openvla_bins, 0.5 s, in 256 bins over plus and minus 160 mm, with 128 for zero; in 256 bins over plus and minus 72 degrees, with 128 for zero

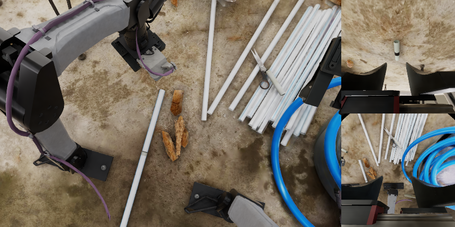R 282 -27 398, 15 -27 95, 95 30 -6, 87. L -108 -197 673, 0 18 98, -76 64 -12, 58. Camera 696, 0 -18 -98

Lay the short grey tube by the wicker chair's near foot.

128 128 128 128 128 128 255 127 128 128 128 128 128 170
